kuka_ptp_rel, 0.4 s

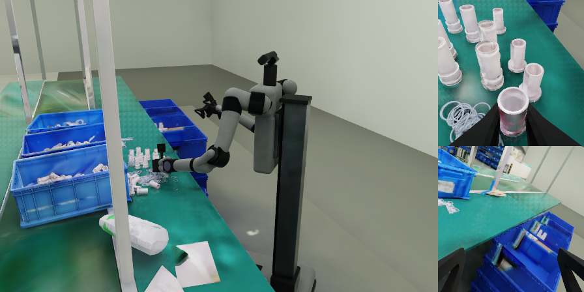R joints 20 21 20 -136 -3 26 -3, 561 -367 251, 97 -25 -1, -22 -88 42, 90. L joints -7 33 -23 -88 17 0 -39, 575 82 38, 50 -79 -35, -84 -54 0, 23. Torso joints 646. Base. Camera -439 1703 833, 37 -86 -34, -92 -39 0

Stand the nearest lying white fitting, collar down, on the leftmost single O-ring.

R: GRIP(89.3)
L: PTP_REL {A1 0.00, A2 -0.11, A3 0.00, A4 0.21, A5 0.00, A6 -0.02, A7 0.00}
L: GRIP(48.5)
